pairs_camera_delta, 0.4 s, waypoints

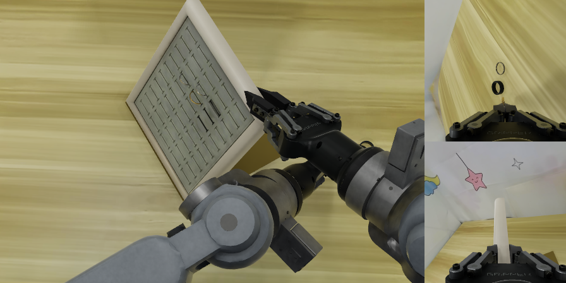R 48 -61 855, -64 -53 55, 75 -26 61, 16. L 190 17 1012, 59 -28 76, -49 63 61, 2. Camera 1000, 0 -30 -95

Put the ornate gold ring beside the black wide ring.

R: position x=+1 y=+0 z=+0 rotation rx=+0.2 ry=-0.2 rz=+0.1 grip=-16 | L: position x=+8 y=-3 z=+9 rotation rx=+0.1 ry=+0.1 rz=+0.1 grip=-2
